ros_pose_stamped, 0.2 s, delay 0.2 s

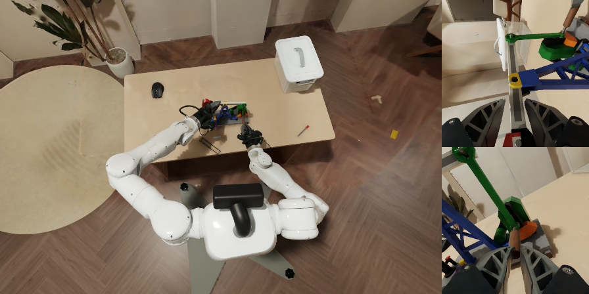R 517 -103 70, 95 21 -23, 7 -86 -50, 13. L 573 40 214, 69 -68 -25, -11 24 -96, 24. Camera -32 48 1280, 33 -1 -94, -5 -100 0
right_pose: {position: {x: 0.5173, y: -0.1031, z: 0.0700}, orientation: {x: -0.773, y: 0.126, z: -0.577, w: 0.232}}
right_gripper: {position: 0.0134}
left_pose: {position: {x: 0.5726, y: 0.0398, z: 0.2138}, orientation: {x: -0.271, y: 0.742, z: -0.553, w: 0.264}}
left_gripper: {position: 0.0243}

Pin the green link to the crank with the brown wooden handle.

right_pose: {position: {x: 0.5252, y: -0.1042, z: 0.0696}, orientation: {x: -0.773, y: 0.126, z: -0.577, w: 0.231}}
right_gripper: {position: 0.0000}
